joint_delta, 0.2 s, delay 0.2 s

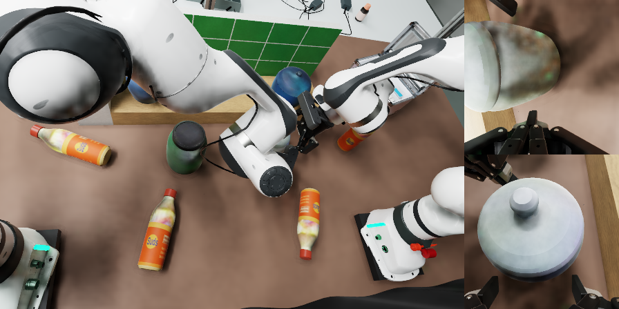R joints -17 17 57 -152 65 170 -120, 321 -222 57, -3 46 -89, 100 6 0, 90. L joints -48 38 -28 -111 89 133 -34, 279 -87 68, 62 -17 -76, -73 21 -65, 0. Camera -121 199 815, 44 -25 -86, -10 -97 23

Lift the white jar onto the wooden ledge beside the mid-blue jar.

R531527490513495528512500 L494523503530503497508499
